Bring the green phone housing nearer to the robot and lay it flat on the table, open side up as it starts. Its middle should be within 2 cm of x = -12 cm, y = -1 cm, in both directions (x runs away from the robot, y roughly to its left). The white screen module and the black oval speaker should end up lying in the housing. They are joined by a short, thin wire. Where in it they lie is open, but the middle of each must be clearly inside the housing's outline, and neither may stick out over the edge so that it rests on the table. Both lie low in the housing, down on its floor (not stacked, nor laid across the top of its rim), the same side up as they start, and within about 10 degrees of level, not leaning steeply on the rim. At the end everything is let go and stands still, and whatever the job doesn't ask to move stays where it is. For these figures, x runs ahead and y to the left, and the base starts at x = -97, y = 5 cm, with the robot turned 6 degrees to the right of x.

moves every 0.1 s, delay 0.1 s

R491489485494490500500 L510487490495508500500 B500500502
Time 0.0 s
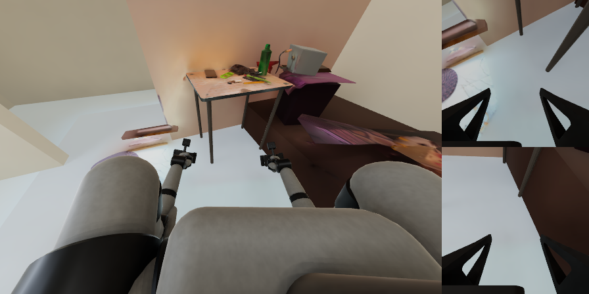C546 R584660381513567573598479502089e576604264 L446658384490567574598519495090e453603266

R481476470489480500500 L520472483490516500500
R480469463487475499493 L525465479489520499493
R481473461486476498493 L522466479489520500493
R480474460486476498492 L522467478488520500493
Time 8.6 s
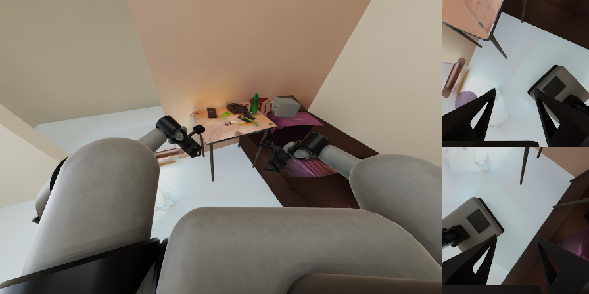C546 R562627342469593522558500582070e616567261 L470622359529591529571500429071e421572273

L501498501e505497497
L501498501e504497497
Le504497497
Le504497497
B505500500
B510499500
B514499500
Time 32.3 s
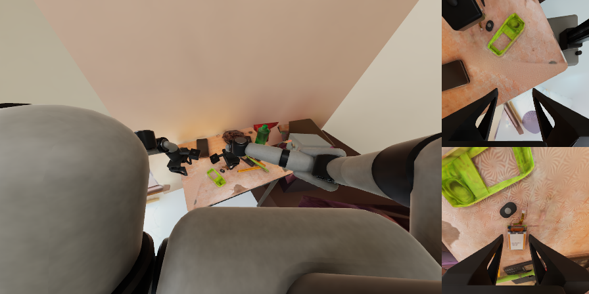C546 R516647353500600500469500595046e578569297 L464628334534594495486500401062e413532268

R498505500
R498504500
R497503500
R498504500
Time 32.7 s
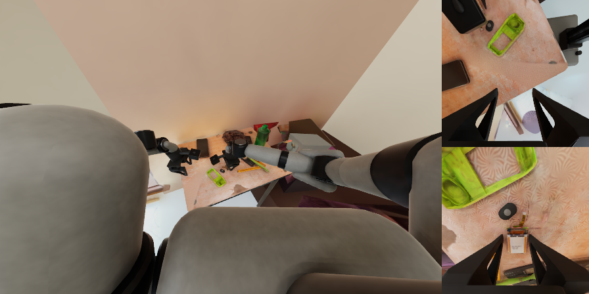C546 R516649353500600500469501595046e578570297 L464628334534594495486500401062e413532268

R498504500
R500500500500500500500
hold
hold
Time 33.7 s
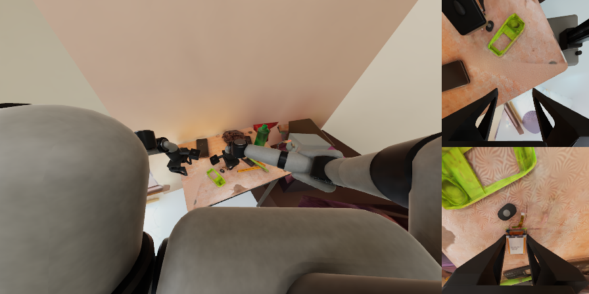C546 R515649353500600500469500595035e577570297 L464628334534594495486500401062e413532268

R499498500500500500494
R499498500500500500493
R500498500500500500493
R500498500500500500504
hold
R499499500500499500490
hold
R499484500500496500504
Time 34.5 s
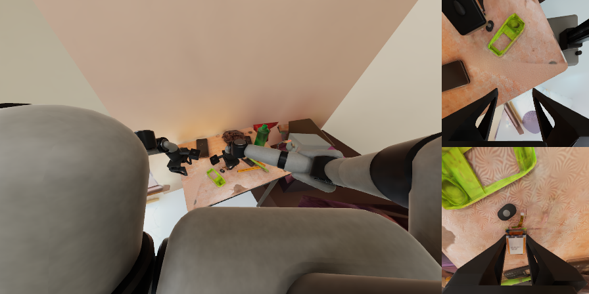C546 R515649353500600500469500595034e578570297 L464628334534594495486500401062e413532268

R500468500500493500500
R499457502501491501500
R501458503501491500500
R499473498500483500500
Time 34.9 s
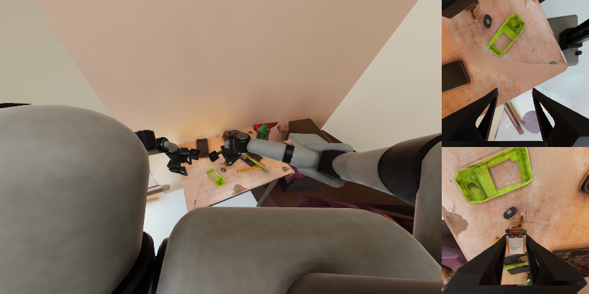C546 R514637353500600501460499592034e581564298 L464628334534594495486500401062e413532268

R495484496500476500500
R495494492499473500500e505480503
R494498491499472500500e502481504
R494498495501472500500
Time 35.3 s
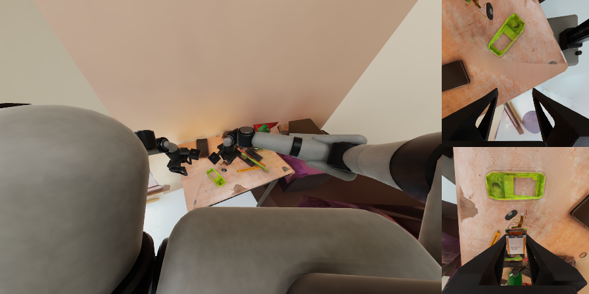C546 R511632349499600499431500572034e584558299 L464628334534594495486500401062e413532268

R494498495502472500500
R493500492501471499500
R493501492501472499500
R492500494501472500500
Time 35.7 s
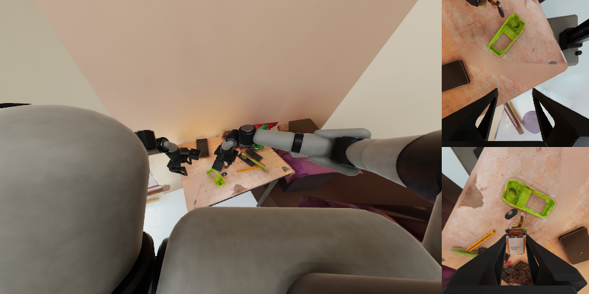C546 R509632345500600498408501539034e583554300 L464628334534594495486500401062e413532268

R488499492501471501500
R489499493501471500500
R490499492500471500500
R489499492500471500500
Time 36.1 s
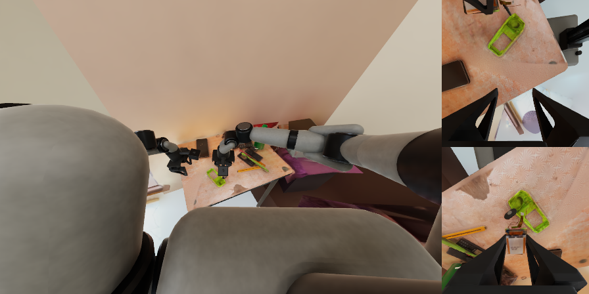C546 R505633341500600499400500498034e579553302 L464628334534594495486500401062e413532268

R489499492501471500500
R488499491501471501500
R489499491500471501500
R489500491500475500500
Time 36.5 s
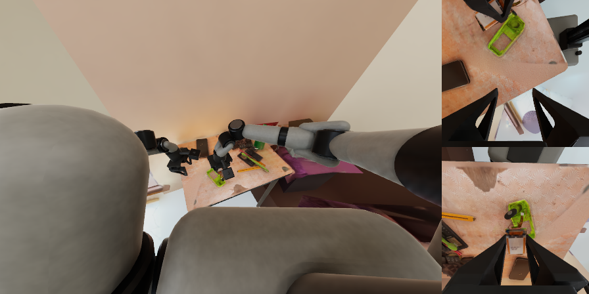C546 R501633336500600499410499457034e572553305 L464628334534594495486500401062e413532268

R488499491500480500500
R490498494500489501500
R496498499500497501500
hold
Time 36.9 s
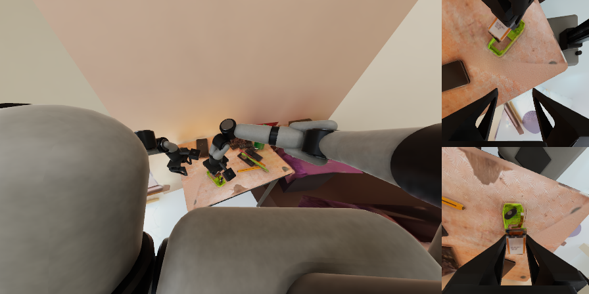C546 R497633333500600500422500437034e567553306 L464628334534594495486500401062e413532268

R501499502
hold
hold
hold
hold
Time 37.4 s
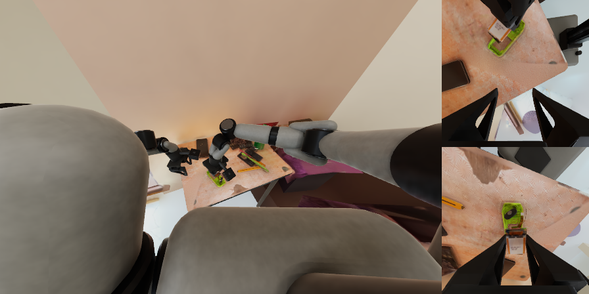C546 R496633333500600500423500437034e567554306 L464628334534594495486500401062e413532268

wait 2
R500508501
R499516502
R498519502
R495515502
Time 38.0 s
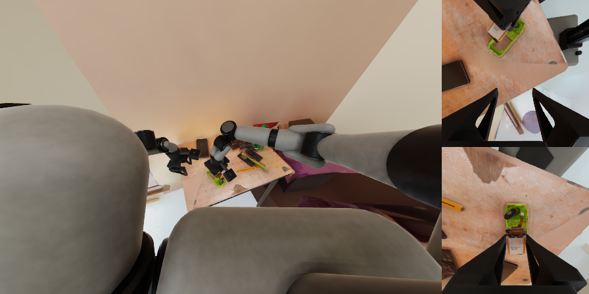C546 R498638335500600500422500437034e566556305 L464628334534594495486500401062e413532268

R494507502
R496506502
R497507503
R497507503
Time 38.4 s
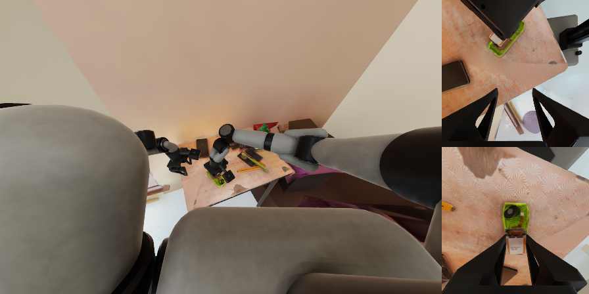C546 R497642336500600500422500437034e564559305 L464628334534594495486500401062e413532268

R497506502
R497506501
R497506501
R498506500
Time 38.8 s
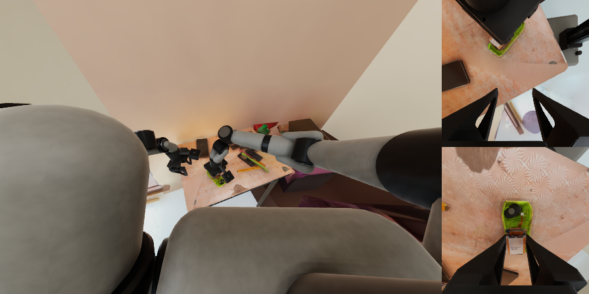C546 R497645337500600500422500437034e562561305 L464628334534594495486500401062e413532268

R498503500
hold
R498499500499500499490
R499499500499500499504
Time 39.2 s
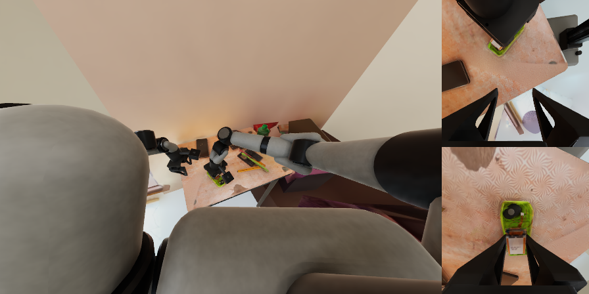C546 R496646337500600499422500437034e561562305 L464628334534594495486500401062e413532268

R499498501
hold
R499499500500500500490
R497499500
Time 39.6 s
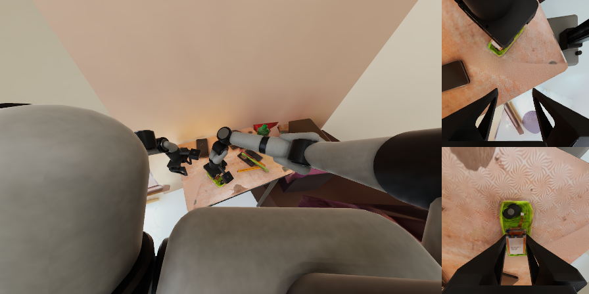C546 R496646337501600499422500437034e560562305 L464628334534594495486500401062e413532268

R495499500501499500504
R496499500
hold
R500500500500500500490
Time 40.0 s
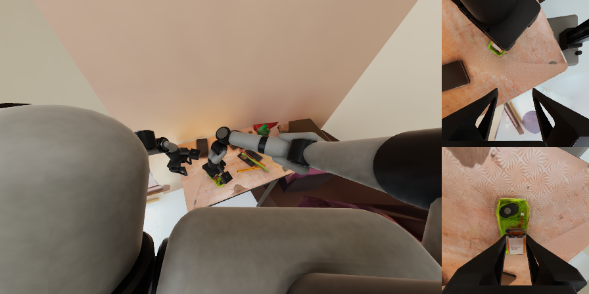C546 R495646337500600499423499437034e560562305 L464628334534594495486500401062e413532268

hold
R502500501500500500504
R503500501
R502500501500500500514
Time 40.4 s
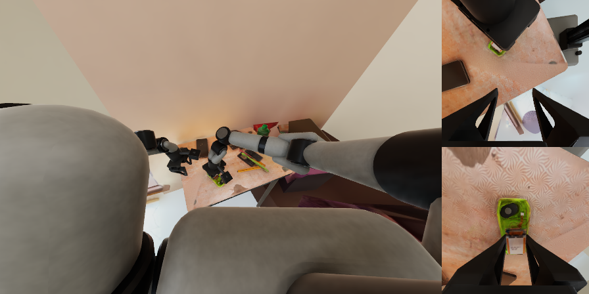C546 R495646337500600499423500437034e560562305 L464628334534594495486500401062e413532268

R500499500500500500511
R500499499500500500507
hold
hold
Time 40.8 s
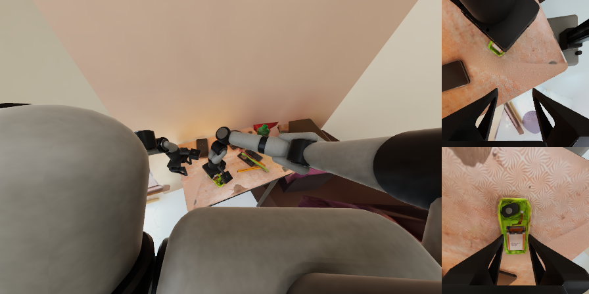C546 R495646337500600500423500436044e560562305 L464628334534594495486500401062e413532268

hold
R500486500
R501471500
R509460503500502499505
R517459504498505497505
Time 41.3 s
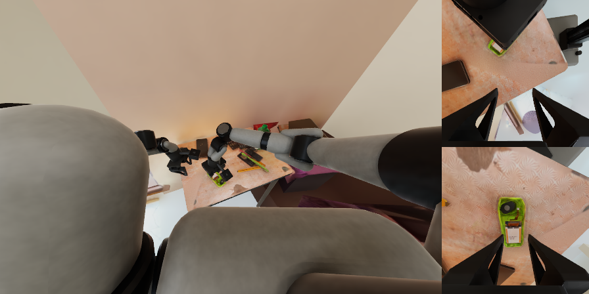C546 R494638336499600498423498437045e562557306 L464628334534594495486500401062e413532268

R531460506496510494514
R538459508495512493512
R526474508497508495507
R512491506500503497500
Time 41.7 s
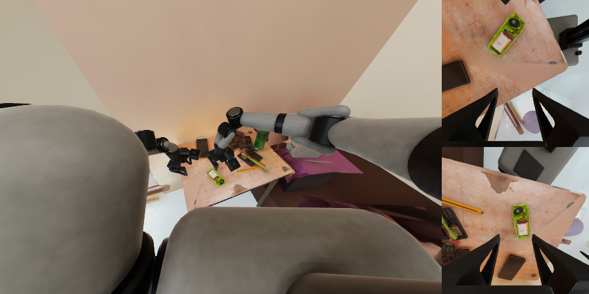C546 R504622337503599490416498446059e568544307 L464628334534594495486500401062e413532268

R503502500
R502502499
R502502499
R502502499
hold
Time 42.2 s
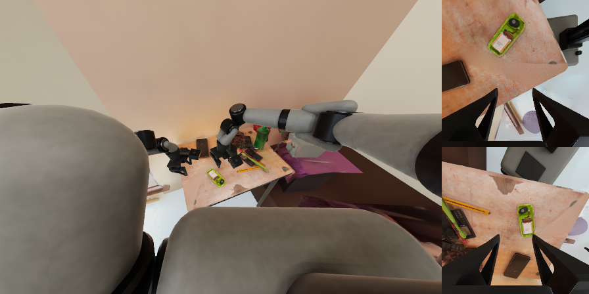C546 R506621338505599491415499448059e569541307 L464628334534594495486500401062e413532268

hold
hold
hold
hold
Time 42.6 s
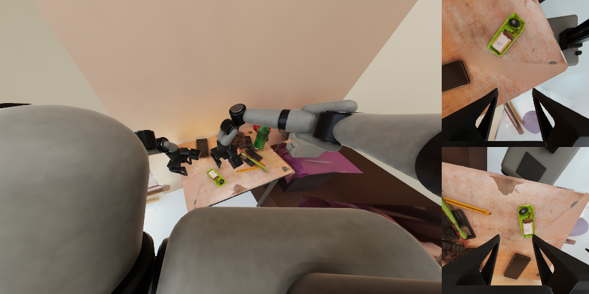C546 R507622338505599491415500448059e569541307 L464628334534594495486500401062e413532268

hold
hold
hold
hold
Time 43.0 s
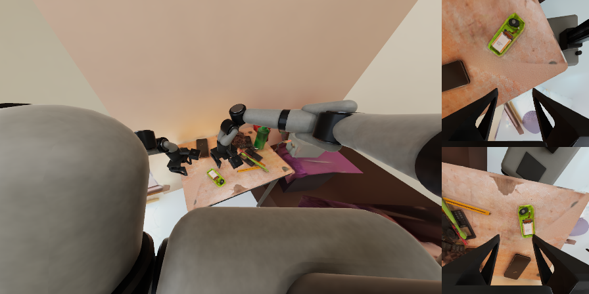C546 R507622338505599491415500448059e569541307 L464628334534594495486500401062e413532268

hold
hold
hold
hold
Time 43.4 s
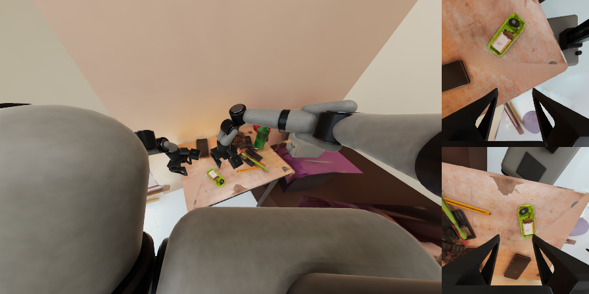C546 R507622338506599490415500448059e569541307 L464628334534594495486500401062e413532268

done
